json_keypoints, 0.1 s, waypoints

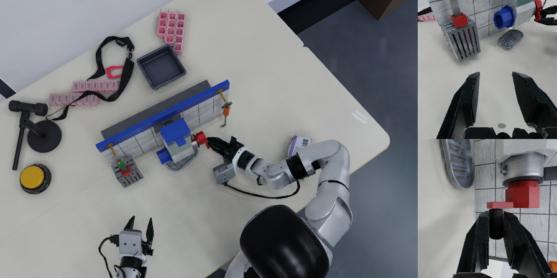R 335 -82 59, 91 32 -27, 30 -4 95, 13. L 259 188 109, 66 -62 -41, -68 -73 1, 39. Camera 80 115 1139, 23 -17 -96, -59 -81 0
{"right": {"points": [226.3, -120.9, 91.2, 330.0, -81.2, 42.9, 340.0, -82.7, 74.5]}, "left": {"points": [179.0, 263.0, 158.4, 238.8, 166.8, 109.3, 278.7, 209.6, 108.9]}}

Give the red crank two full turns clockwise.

{"right": {"points": [219.5, -119.0, 105.7, 326.3, -81.2, 64.9, 332.0, -81.9, 84.0]}, "left": {"points": [178.9, 262.8, 159.7, 238.8, 166.9, 109.7, 279.2, 211.1, 109.1]}}
